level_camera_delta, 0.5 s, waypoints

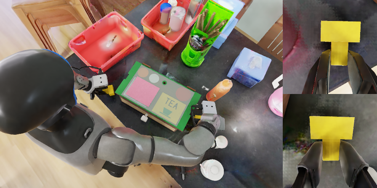R 247 778 149, -2 98 22, 99 4 -10, 20. L -176 789 306, 51 86 10, 19 0 -98, 20. Camera 809, -1 94 35, 100 1 0

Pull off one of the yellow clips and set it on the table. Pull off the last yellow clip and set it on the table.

R506513500501505496485 L492508491498503503484
